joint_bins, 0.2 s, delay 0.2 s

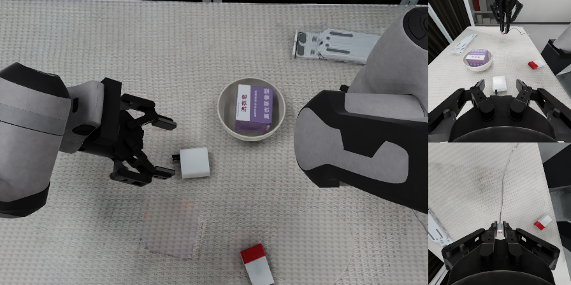R joints 18 -6 -15 -156 4 150 72, 396 -219 120, -2 6 -100, -89 46 4, 14. L joints -21 15 15 -144 -82 124 108, 417 55 90, 1 -79 -61, -100 -1 0, 76. Camera 108 -22 859, 38 0 -92, 1 -100 0

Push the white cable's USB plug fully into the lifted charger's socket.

128 128 128 128 128 128 128 0 126 132 127 130 124 128 129 227
